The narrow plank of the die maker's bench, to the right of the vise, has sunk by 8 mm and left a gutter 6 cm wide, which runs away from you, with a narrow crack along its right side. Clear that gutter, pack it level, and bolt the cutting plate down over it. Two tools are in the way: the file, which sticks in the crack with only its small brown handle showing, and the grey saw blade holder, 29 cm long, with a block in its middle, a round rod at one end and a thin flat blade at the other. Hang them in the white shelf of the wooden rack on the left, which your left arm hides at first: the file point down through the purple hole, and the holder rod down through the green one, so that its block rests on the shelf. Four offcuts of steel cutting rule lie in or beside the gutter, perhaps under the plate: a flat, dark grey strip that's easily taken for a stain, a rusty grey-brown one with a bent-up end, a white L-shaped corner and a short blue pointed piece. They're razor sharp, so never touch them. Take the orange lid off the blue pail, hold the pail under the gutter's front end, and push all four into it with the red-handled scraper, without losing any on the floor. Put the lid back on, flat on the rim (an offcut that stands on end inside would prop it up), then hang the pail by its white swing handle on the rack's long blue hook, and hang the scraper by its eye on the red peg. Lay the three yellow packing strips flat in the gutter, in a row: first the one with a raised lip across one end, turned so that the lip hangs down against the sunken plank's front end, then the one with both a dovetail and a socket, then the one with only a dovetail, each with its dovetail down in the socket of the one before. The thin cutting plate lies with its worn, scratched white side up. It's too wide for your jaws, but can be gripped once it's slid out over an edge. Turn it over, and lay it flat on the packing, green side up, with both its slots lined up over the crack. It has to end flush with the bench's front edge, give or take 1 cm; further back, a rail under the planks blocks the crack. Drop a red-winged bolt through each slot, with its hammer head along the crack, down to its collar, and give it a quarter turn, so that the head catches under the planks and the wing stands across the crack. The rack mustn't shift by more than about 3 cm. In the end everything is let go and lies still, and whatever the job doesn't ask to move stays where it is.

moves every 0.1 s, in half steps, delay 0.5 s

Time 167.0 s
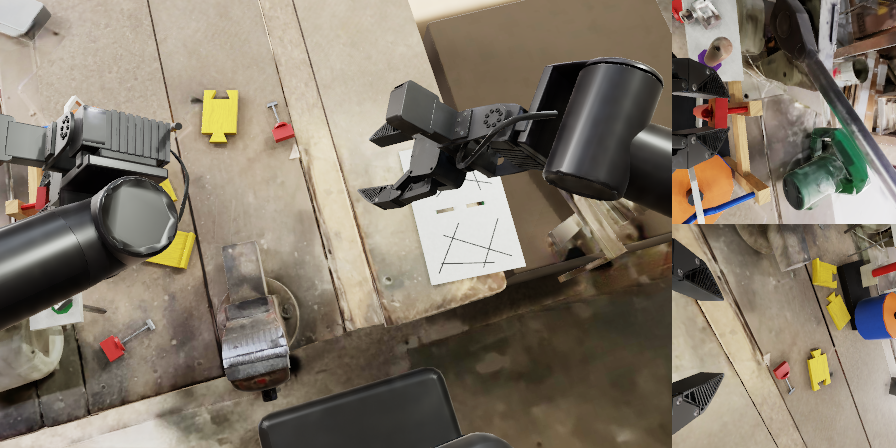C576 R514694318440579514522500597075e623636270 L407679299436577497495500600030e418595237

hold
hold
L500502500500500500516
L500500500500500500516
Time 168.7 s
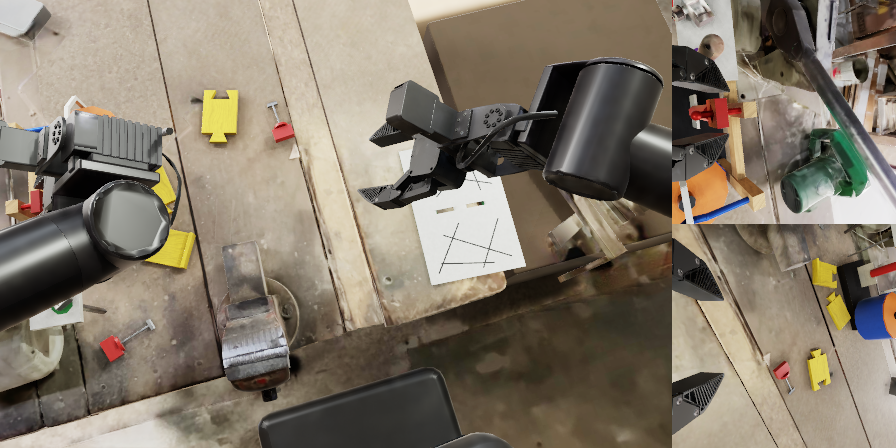C576 R514694318440579514522500597075e623636270 L405680299436577497495500600045e417596236

hold
hold
L521474502
L542450503
L546452509500502500530
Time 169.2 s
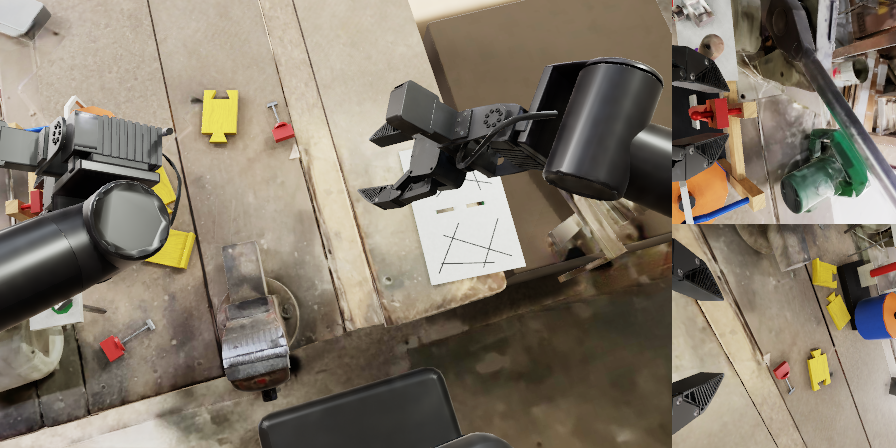C576 R514694318440579514522500597075e623636270 L405680299436577497495500600045e418595237

L538468507502504501530
L541496500501506498523
L552516494500508496509
L553540492500510494500
L550556491499512493500
L546560489498512495500
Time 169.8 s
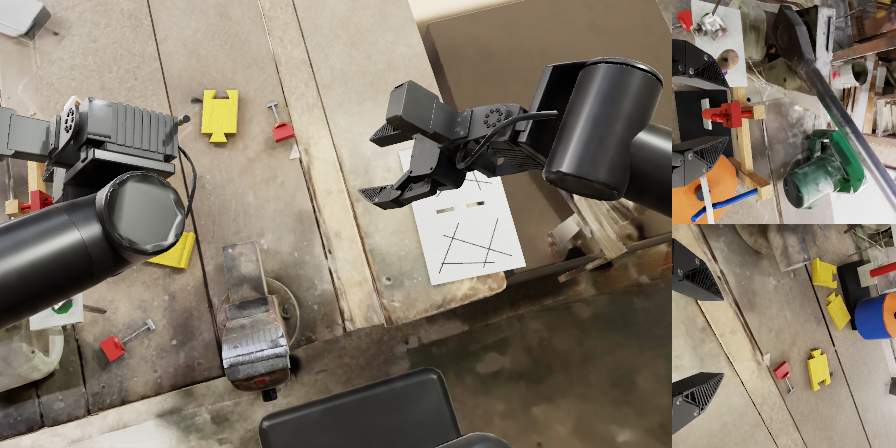C576 R514694318440579514522500597075e623636270 L412673299436577496495501600067e421592238

L543562492498512495500
L538566492498512495500e494554515
L534568491499510493500e493558512
L530576485497510492500
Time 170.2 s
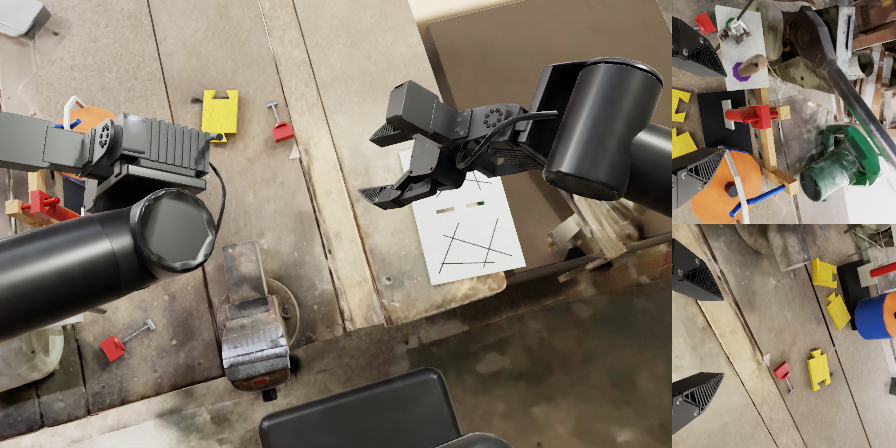C576 R514694318440579514522500597075e623636270 L421678298438579500500500600075e423593240

L526574489496510494500
L524566490498510495500
L517542496500506496500
L513534495497504497500
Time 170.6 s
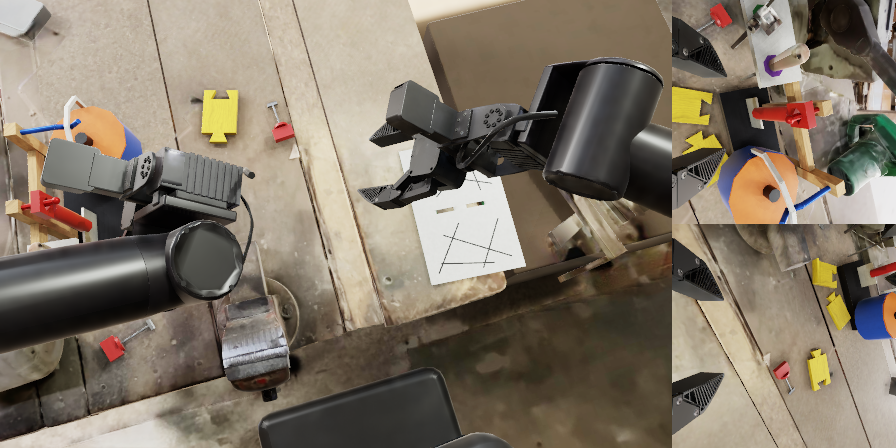C576 R514694318440579514522500597075e623636270 L428690297441580506509500600075e423601243

L513534499499506497500
L512534498499506497500
L510528498
L506522500501502498500
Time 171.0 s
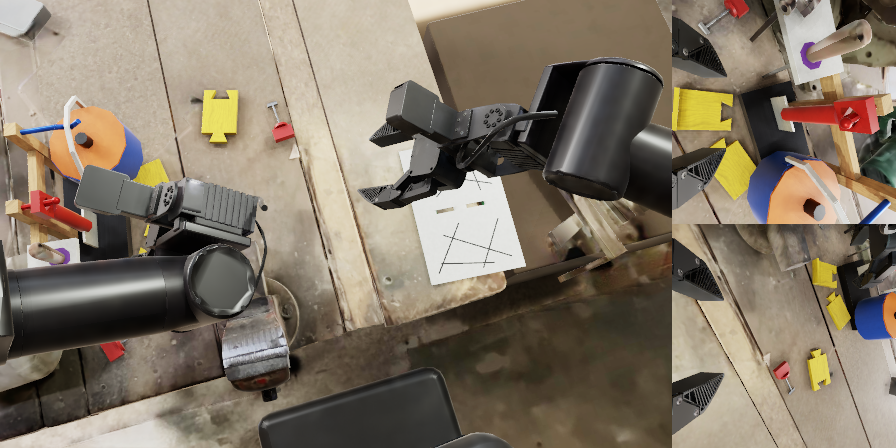C576 R514694318440579514522500597075e623636270 L433704295445583508516501599075e422611245

L506516500e493520497
L504514500499502497500e493518495
L503516497
L504514500501502498500
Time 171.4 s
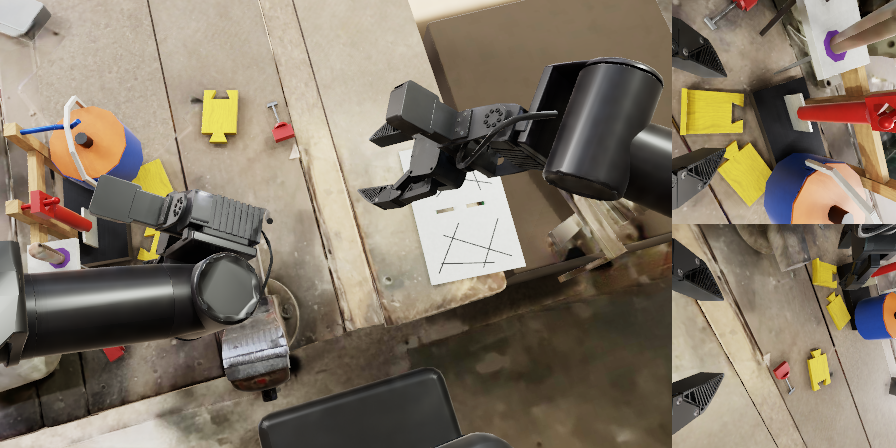C576 R514694318440579514522500597075e623636270 L435710294446584510519501598075e422615246

L504514500
L503508499
hold
hold
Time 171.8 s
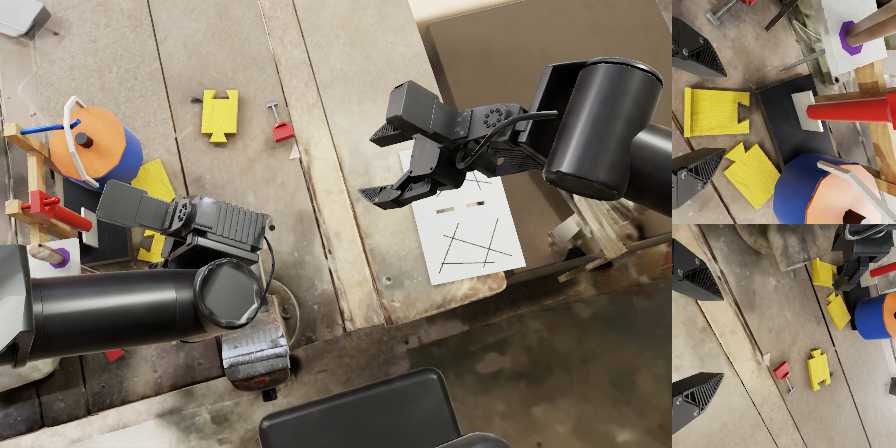C576 R514694318440579514522500597075e623636270 L436713294447584511520501598075e422618246

hold
L501512503
L501522503
L502526501
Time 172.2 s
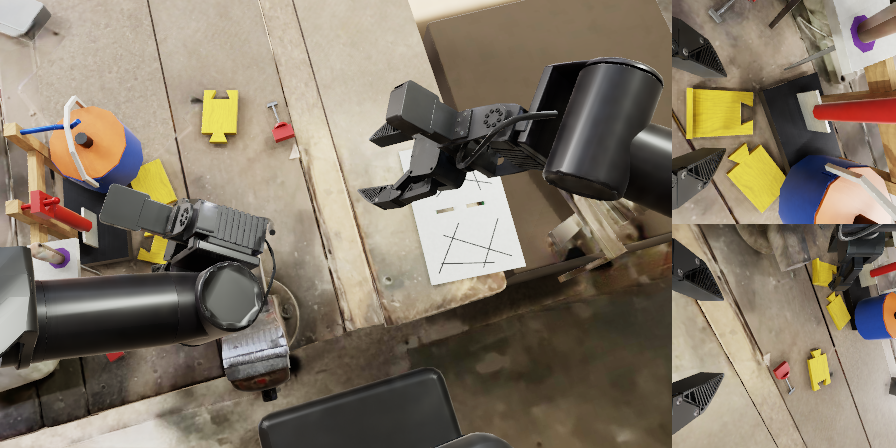C576 R514694318440579514522500597075e623636270 L436715294448585511521500598075e422620246

L500522500498498499500
L500518500
L502514501
L504514500
L504514500
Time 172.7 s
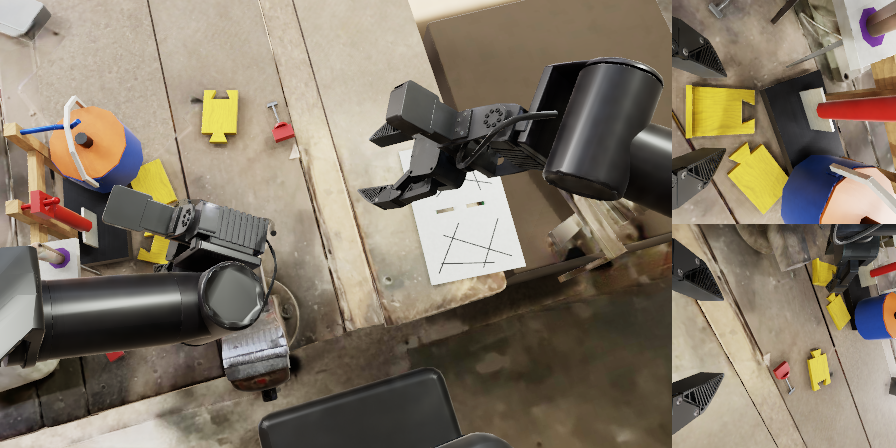C576 R514694318440579514522500597075e623636270 L436718294448585511521500598075e422621246

L504512502
L502506501500500500460
L502502501501500498460
L502500501501500498460
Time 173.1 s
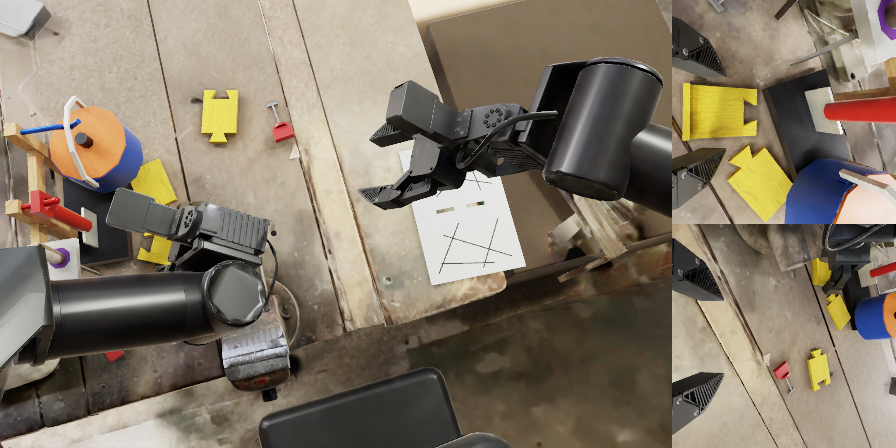C576 R514694318440579514522500597075e623636270 L436722294448585510520500598075e423624246

L501498498500500500460e497510497
L500498500500500500460
L501500498500498500460
hold
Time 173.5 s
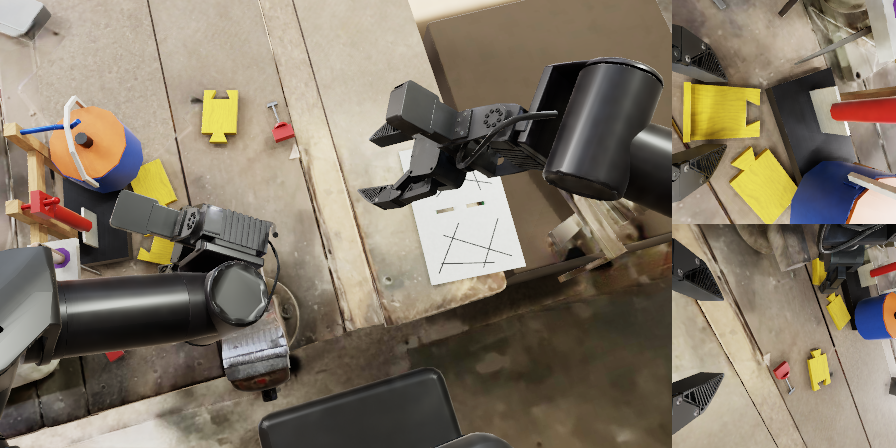C576 R514694318440579514522500597075e623636270 L436723294448585511520500598058e423625246

hold
hold
hold
R499496497485508505500 L502476501
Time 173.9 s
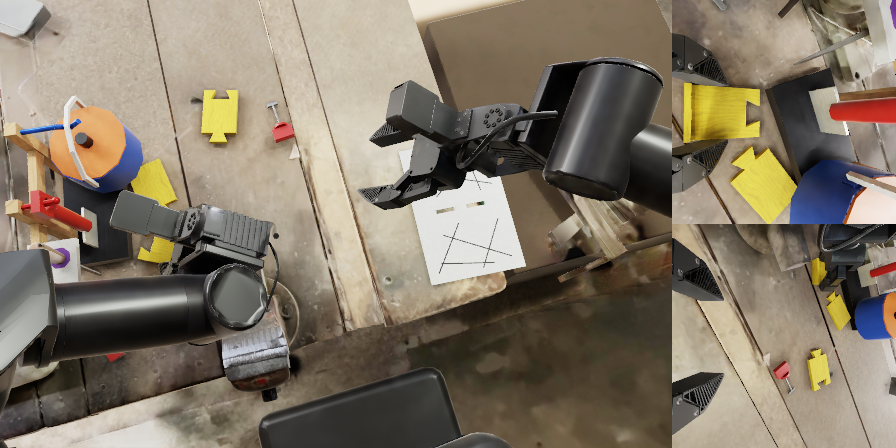C576 R514694318440579514522500597075e623636270 L436723294448585511520500598058e423626246

R496492494473516508500 L502452501
R496490500470518509500 L510440507506502492490
R494488498467518510500 L518442510511504483490
R494490498467518510500 L527446507517506475490
R494490500470518509500 L536448507521506470490
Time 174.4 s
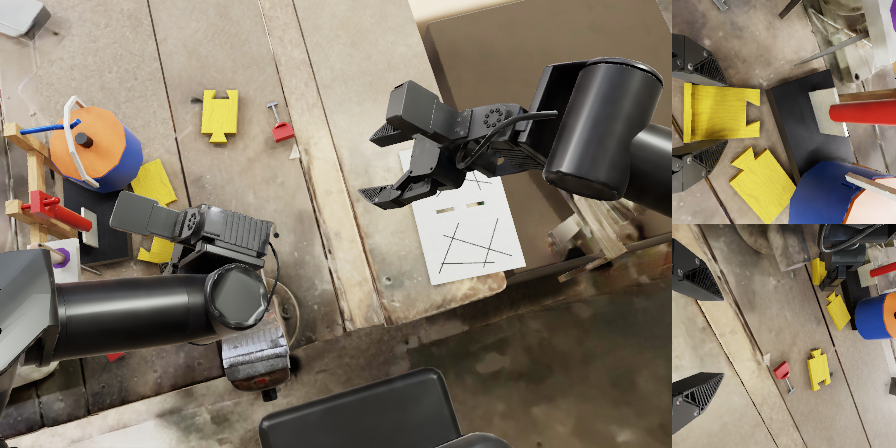C576 R514694317439579511524505597075e622636270 L436722294448585510520501598058e422625245

R494490498468520508500 L542450505523506466490
R494488498467520510500 L543452505523506466490
R496490498469518511500 L545456502520506467490
R496492498468518508500 L548458501520506467490
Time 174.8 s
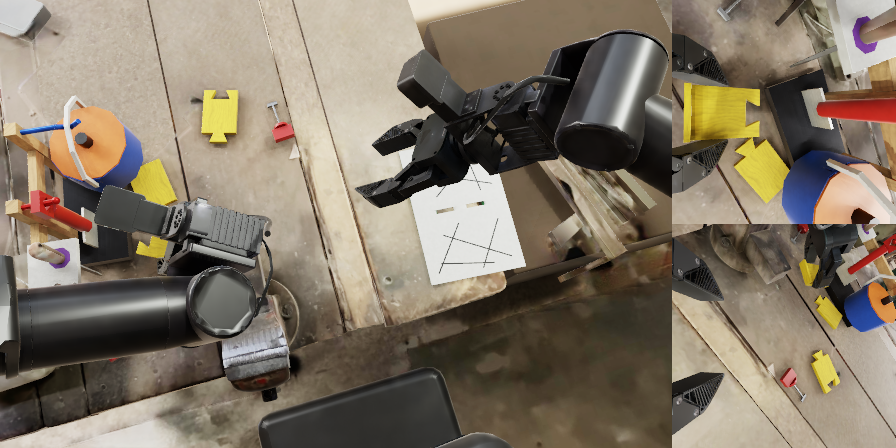C576 R514692316436576502534526590075e621637271 L439712295455588516522494597058e417620242

R495494496468518508500 L549460501521506465490
R495492496468518508500 L549464501521506465490e467556434
R497494497468518508500 L549468501520506467490e473562434
R497496497468518508500 L552476496518506467490
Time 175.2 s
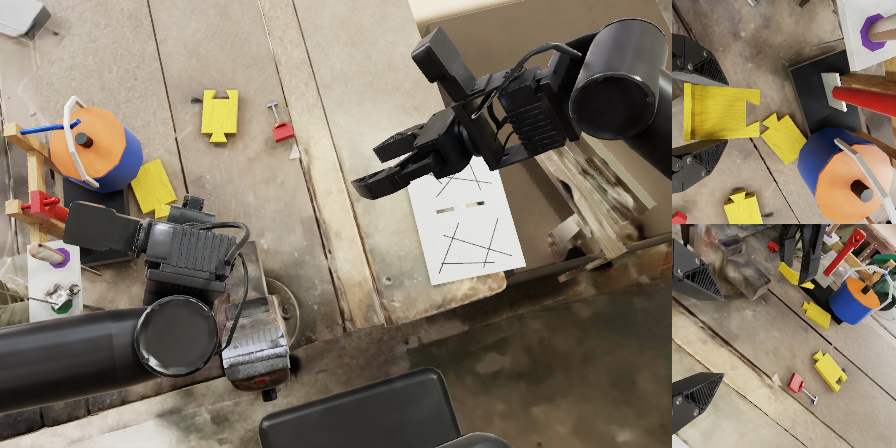C576 R513690314429570493544551574075e619639272 L450701297480592534523470593058e406622229

R495496496467520510500 L554476495518506467490
R498498495468520508500 L555474499518506467490
R502498496466518508500 L556478500518508467490e496558444
R500498496466518508500 L554478501520506467490e500564444
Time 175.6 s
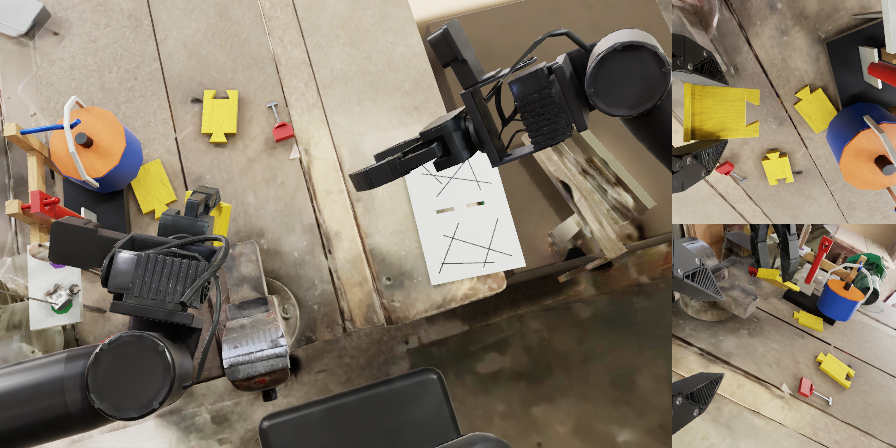C576 R512687313424564487548568556075e619640272 L459692299500587549519452586058e400628219

R501498498468520508500 L556490496518506467490
R500500494468518508500 L559492494516508468490
R499500491466518508500 L557490498518506468490
R499498491466518508500 L556488502520506469490e517558459
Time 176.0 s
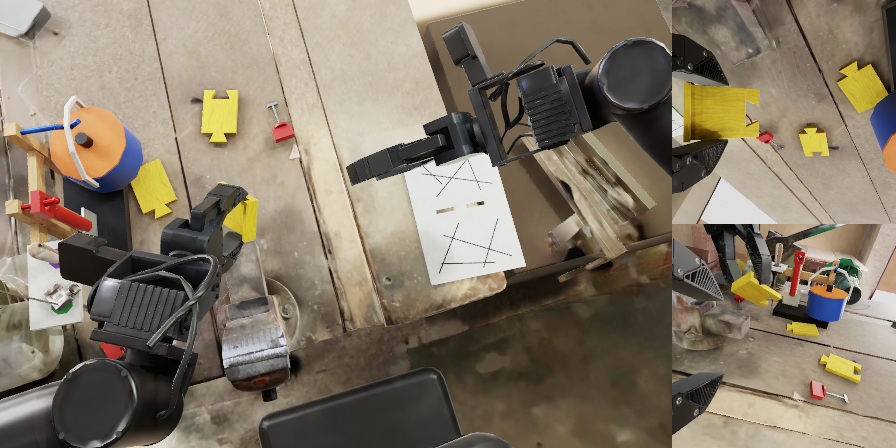C576 R510684311417553483547584528075e620642270 L473684301526574562509434574058e397637207

R501500492469516506500 L556496500517506470490e523568460
R499500493474514506500 L551506498512504471490
R499500493481510505500 L539510495508504477490
R500500494484508502500 L529502499507504483490
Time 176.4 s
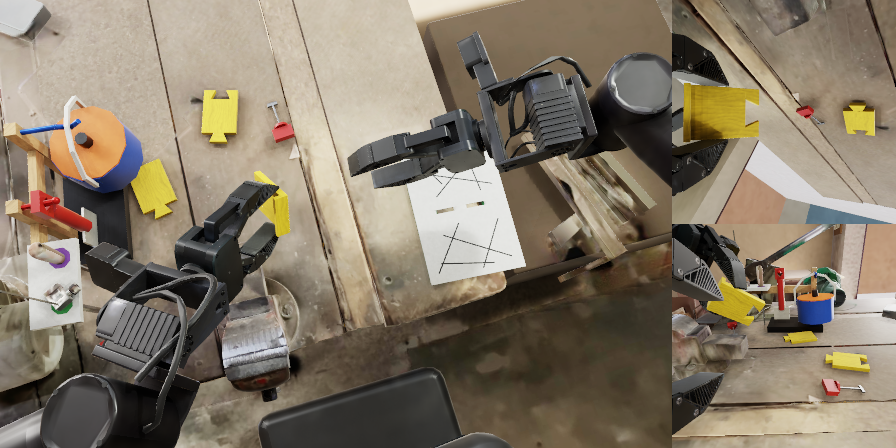C576 R510682311411543484543590500075e622643268 L485680301545554571495422562058e397647198

R500500496486508503500 L528500501508504486490e526546480
R500500496488506503500e505512487 L523500501507502488490e528550479
R500502496490504502500e505512489 L520506498503500488490
R496500498492504503500 L518502499504502491490
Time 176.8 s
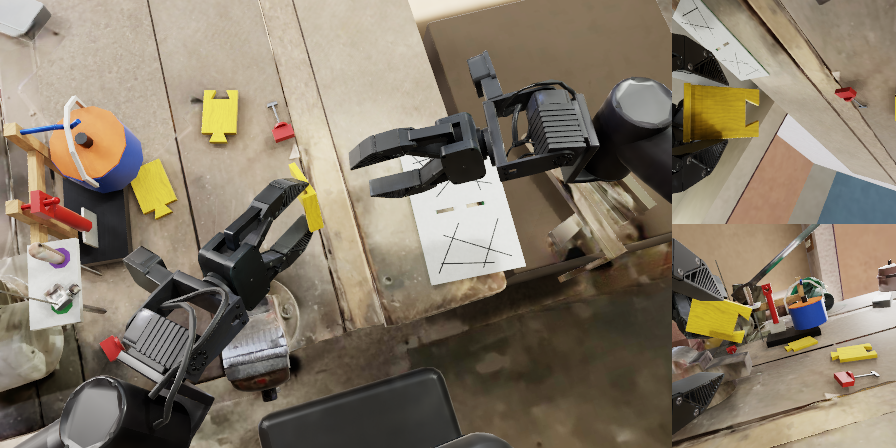C576 R509681310408535485538590480075e625644265 L495678302556537574483418554058e400655193

R497498497493504501500 L515496500506502492490
R499498497493504501500 L511500500503502493490e521528487
R498496495483510504500 L509502499e521530485
R502498494471518507500
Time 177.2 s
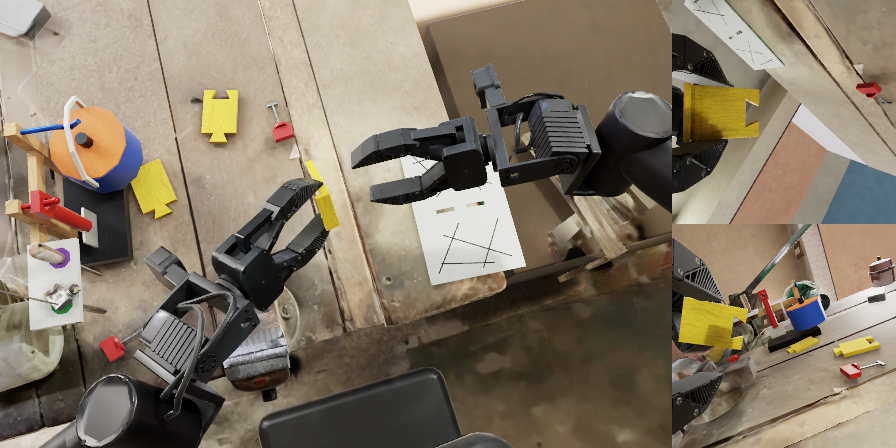C576 R510681309406532487535589469075e627644263 L500678302561527575476416550058e404663190

R497496492477510508500e402714387
R513494505480512511500e419660405
R532504518486516507500e457586432
R516500513495510507500e496520474
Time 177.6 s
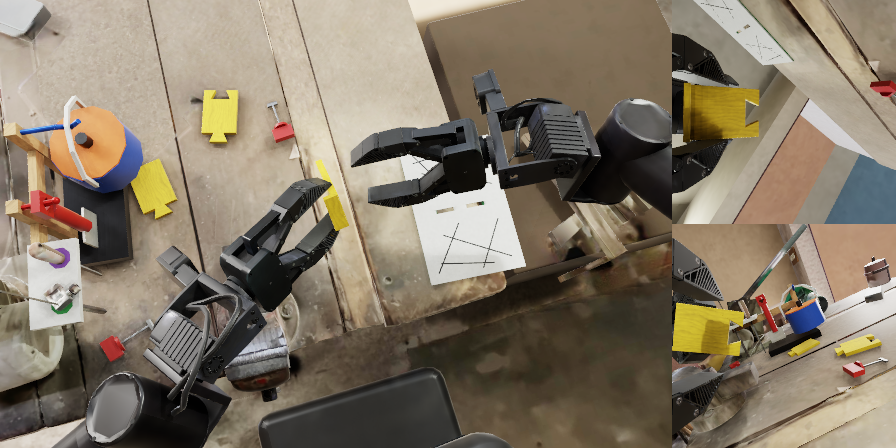C576 R509680309405530489532587464075e626648261 L502677302563522575474416547058e406666189

R503496503
hold
hold
R487502501
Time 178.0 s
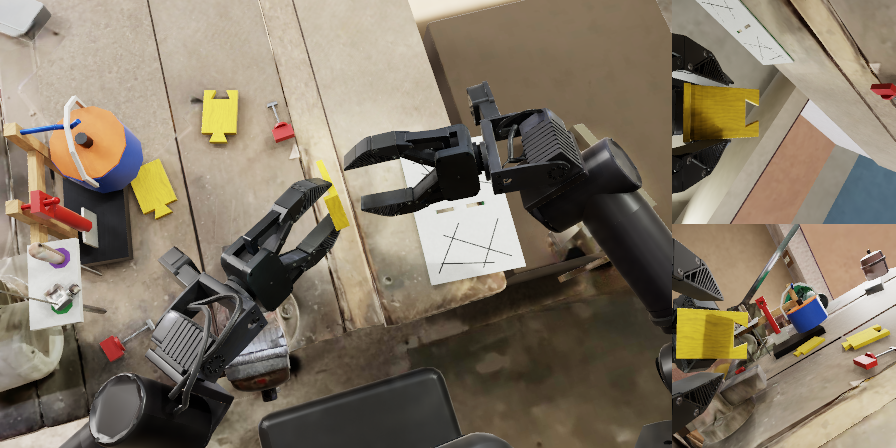C576 R508679307405528489530584454075e616672249 L502677302563522575473416548058e408667188

R473502502498500499500
R470500498
R475500498e471520496
R481500499e470522494
R483498499
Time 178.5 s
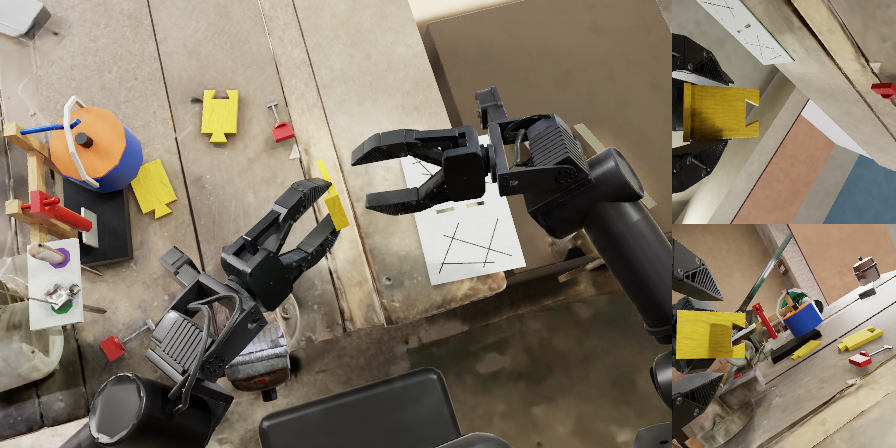C576 R508680308404526491527584453075e614675246 L502677302563522575473416548058e408667188

R487502501
R485502500
R483502499e473518493
R487500499e472520490
